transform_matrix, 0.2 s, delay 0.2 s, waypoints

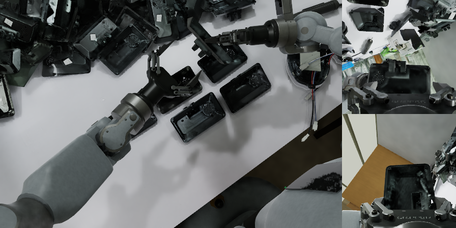R 483 -99 216, 43 90 7, 48 -16 -86, 85. L 473 -44 210, 29 -95 -13, 89 22 40, 100. Camera 162 222 947, 27 -18 -95, -57 -82 0
right matrix: 0.766 0.480 0.428 0.483 -0.403 -0.160 0.901 -0.099 0.501 -0.862 0.071 0.216; gripper: 0.085
left matrix: 0.351 0.890 0.292 0.473 0.228 0.221 -0.948 -0.044 -0.908 0.399 -0.126 0.210; gripper: 0.100

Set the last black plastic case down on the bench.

right matrix: 0.531 0.751 0.392 0.440 -0.032 -0.444 0.895 -0.007 0.847 -0.488 -0.212 0.167; gripper: 0.068
left matrix: 0.322 0.888 0.328 0.460 0.320 0.224 -0.921 0.053 -0.891 0.401 -0.212 0.212; gripper: 0.101
